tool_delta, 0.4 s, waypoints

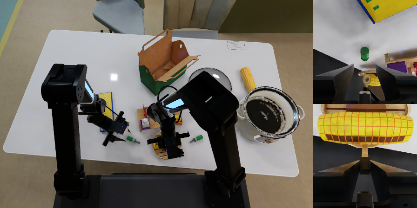R 56 812 141, 9 87 -48, 98 0 18, 17. L -142 865 217, 65 71 -28, 40 0 92, 45. Camera 912, 0 92 40, 100 0 0

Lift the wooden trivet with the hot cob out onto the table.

R505493504502500500483 L500500500500500500499
